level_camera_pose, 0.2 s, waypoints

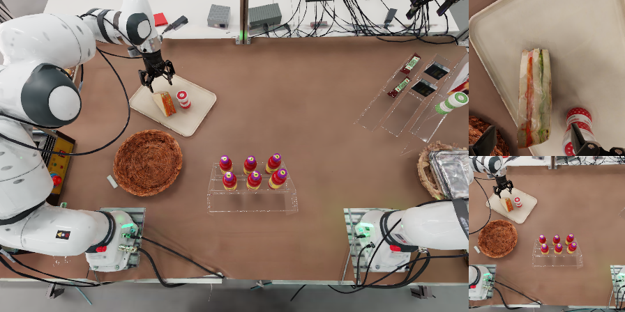R -341 810 598, -2 94 -34, 75 24 62, 88. Camera 932, -2 95 32, 100 2 0
R415703399498594466575524562088

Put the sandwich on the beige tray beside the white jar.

R418687402497594465575525561088
